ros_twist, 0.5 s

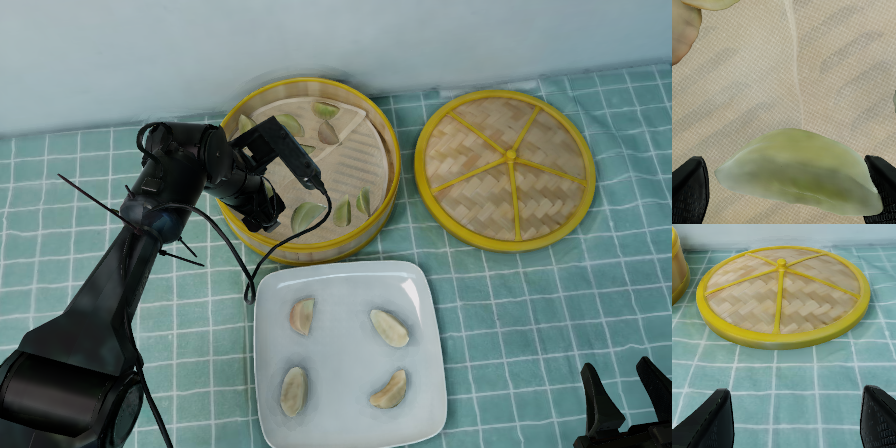R 182 -292 149, 93 0 -36, -1 -100 -1, 52. L 488 67 46, 20 -20 -96, -87 -49 -8, 64. Camera 149 8 773, 36 -5 -93, -14 -99 0

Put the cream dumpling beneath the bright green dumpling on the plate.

right_twist: {linear: {x: 0.016, y: 0.016, z: -0.006}, angular: {x: -0.01, y: 0.37, z: 0.08}}
right_gripper: {position: 0.037}
left_twist: {linear: {x: -0.037, y: 0.029, z: 0.099}, angular: {x: -0.06, y: -0.05, z: 0.19}}
left_gripper: {position: 0.064}
